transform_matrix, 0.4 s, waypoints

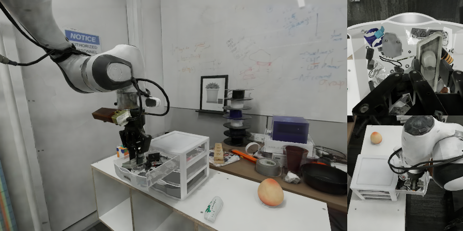R 538 29 154, -2 -1 -100, 1 100 -1, 34. Camera 222 -403 396, 75 63 -19, 64 -77 -3
matrix: -1.000 0.012 -0.025 0.538 0.012 1.000 -0.013 0.029 0.025 -0.013 -1.000 0.154; gripper: 0.034

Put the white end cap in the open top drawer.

matrix: -1.000 0.015 -0.006 0.542 0.015 1.000 -0.005 0.030 0.006 -0.005 -1.000 0.149; gripper: 0.046
